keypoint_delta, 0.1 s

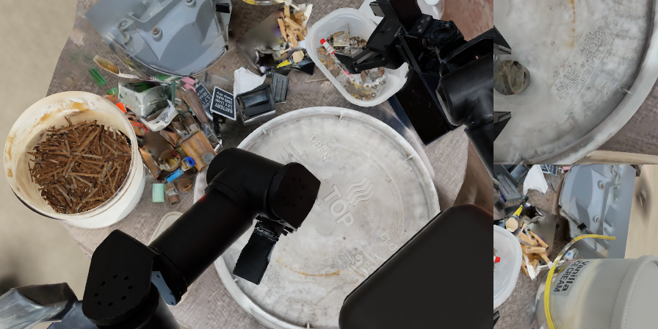R 182 1035 491, -64 62 45, 58 1 81, 107. L 47 1143 183, -3 100 8, -90 -6 43, 59. Camera 1202, 0 97 23, 100 0 0

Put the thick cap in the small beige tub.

L506504503496500501504501497
